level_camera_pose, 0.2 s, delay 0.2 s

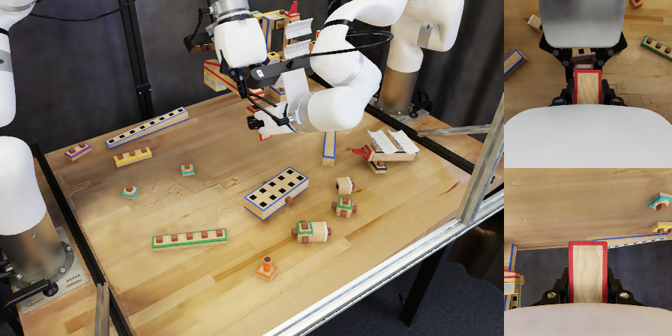R 18 542 829, -52 53 67, -82 -8 -57, 31. L 1 475 850, 25 85 -47, -82 -8 -57, 31. Camera 700, 0 64 77, 100 0 0
R504636457448553567418492443031 L500619463525585453418492443031

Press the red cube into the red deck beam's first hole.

R504636457448553567418492443000 L501619464526584453419493442000
